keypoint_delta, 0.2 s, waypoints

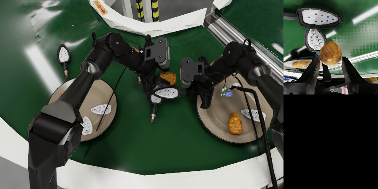R 69 809 424, -50 86 3, -6 1 -100, 14. L 2 761 455, 63 78 5, 2 -8 100, 41. Camera 856, -9 88 46, 100 10 0

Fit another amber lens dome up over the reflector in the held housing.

R500500500499500486501499514 L500495494508497474505492503
